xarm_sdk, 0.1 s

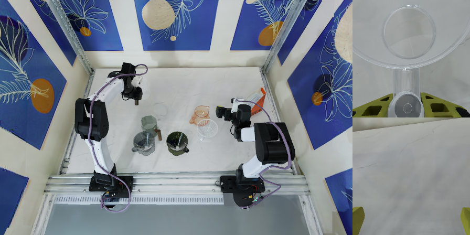R 386 -280 82, 89 14 -43, 8 -99 -14, 93. L 444 220 112, 36 -9 -93, -24 -97 0, 21. Camera -207 -15 950, 52 2 -85, 0 -100 -2
right.set_servo_cartesian([386.4, -280.3, 82.0, -161.4, -63.1, -11.9])
right.set_gripper_position(850)
left.set_servo_cartesian([443.6, 219.9, 112.5, -179.8, -21.7, -14.2])
left.set_gripper_position(190)

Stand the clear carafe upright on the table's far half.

left.set_servo_cartesian([453.9, 296.6, 129.2, -179.7, -23.1, -10.3])
left.set_gripper_position(0)
